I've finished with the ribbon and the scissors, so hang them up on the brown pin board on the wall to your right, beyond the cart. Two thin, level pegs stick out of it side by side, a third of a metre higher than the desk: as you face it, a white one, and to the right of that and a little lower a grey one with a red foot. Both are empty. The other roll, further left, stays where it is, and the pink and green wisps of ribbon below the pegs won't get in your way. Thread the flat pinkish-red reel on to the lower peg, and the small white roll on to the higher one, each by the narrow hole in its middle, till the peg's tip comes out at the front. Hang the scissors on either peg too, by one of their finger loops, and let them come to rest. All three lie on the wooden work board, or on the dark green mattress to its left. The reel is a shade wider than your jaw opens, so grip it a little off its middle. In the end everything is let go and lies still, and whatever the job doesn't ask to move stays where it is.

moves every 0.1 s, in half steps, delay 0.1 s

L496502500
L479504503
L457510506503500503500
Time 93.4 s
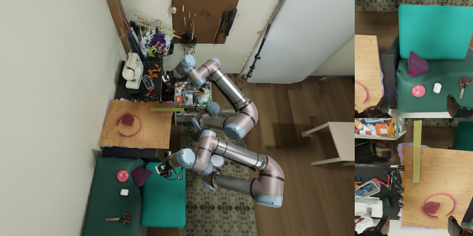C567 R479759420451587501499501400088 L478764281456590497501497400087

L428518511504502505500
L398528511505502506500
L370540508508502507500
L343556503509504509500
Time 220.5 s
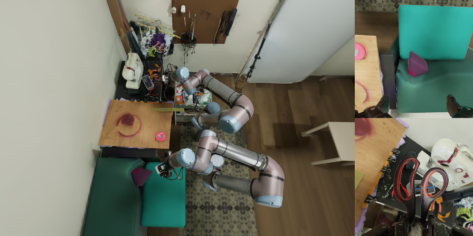C567 R472783459453578541484447583032 L478763280456590497501497400087

R451432693513536523490
R452428730514542527490
R458430771517548532490
R470444724514538527490
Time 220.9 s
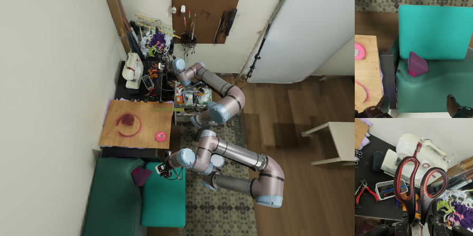C567 R466775485454571553504442581032 L478763280456590497501497400087

R479444773518546531490
R490462706513534525490
R501464761518542529490
R505474700513532523490
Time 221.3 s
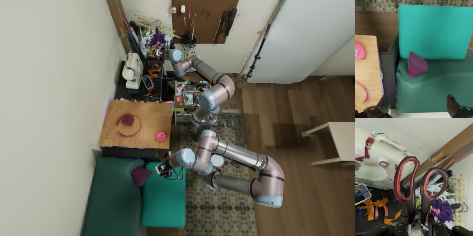C567 R463769514456562565524438575032 L478763280456590497501497400087

R521478760518542531490
R521486701515534524490
R545494760521542532490
R540500701516532526490
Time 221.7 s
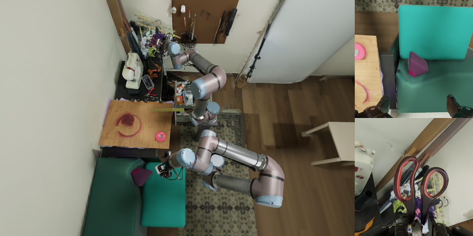C567 R465767541461553575542437566032 L478763280456590497501497400087

R569512754521542532490
R558512696516532526490
R589528741521540532490
R623550772528546538490
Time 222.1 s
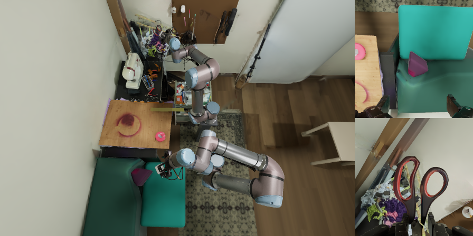C567 R471768568467542584558439553032 L478763280456590497501497400087

R608544724523538531490
R641564739527542536490
R610552670520530526490
R640570683525534531490
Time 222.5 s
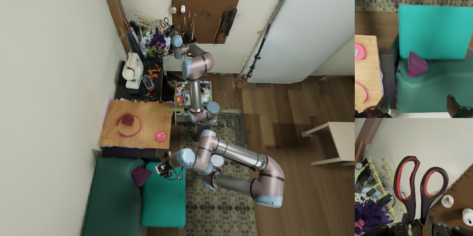C567 R485774597477529593574444536032 L478763280456590497501497400087

R665588685528536533490
R637574649523530527490
R658588646527532530490
R667598631528530529490
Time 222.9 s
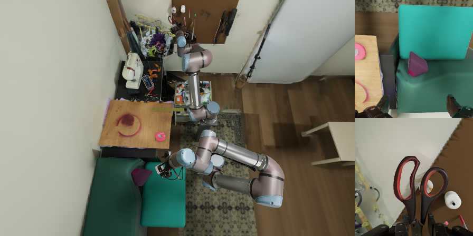C567 R502783617487518598584450520032 L478763280456590497501497400087

R674604619528530529490
R669604602528528527490
R647592578523524522490
R612570555519518518490
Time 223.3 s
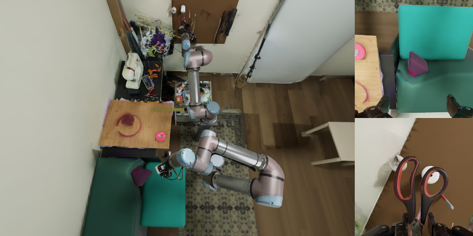C567 R522795630498506600591459504032 L478763280456590497501497400087

R576546532512512512490
R546526519508506507490
R526514508503504503490
R513506505
